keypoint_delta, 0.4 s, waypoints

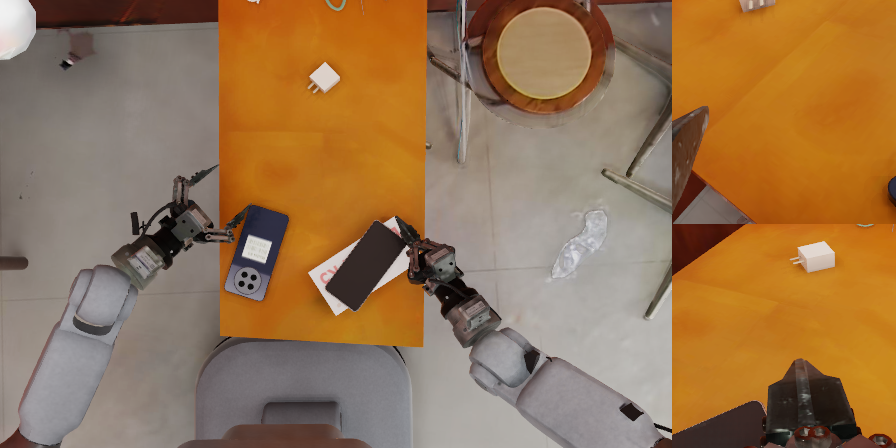R 107 1142 73, -51 39 77, 84 2 54, 0. L -185 1171 136, 63 42 65, 62 22 -75, 88. Camera 1254, 0 100 6, 100 0 0

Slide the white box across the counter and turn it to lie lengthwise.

R516503431463510456456508464 L563490499488536402575528443
